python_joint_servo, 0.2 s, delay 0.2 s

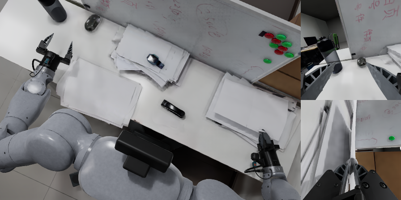R joints -53 -19 -28 -64 -16 -21 -67, 332 -417 84, 85 44 -28, 31 2 95, 8. L joints 134 -47 -104 -79 -37 -34 -4, 316 534 131, 98 15 -16, 10 -96 -26, 81. Camera 89 -1 1148, 15 7 -99, 43 -90 0
right.servo_j([-0.926, -0.325, -0.490, -1.119, -0.271, -0.364, -1.163])
right.gripper.move(0.008)
left.servo_j([2.345, -0.818, -1.813, -1.371, -0.646, -0.598, -0.067])
left.gripper.move(0.081)

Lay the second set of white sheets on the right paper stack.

right.servo_j([-0.903, -0.310, -0.499, -1.140, -0.247, -0.409, -1.034])
right.gripper.move(0.000)
left.servo_j([2.225, -0.788, -1.812, -1.240, -0.811, -0.503, -0.171])
left.gripper.move(0.082)
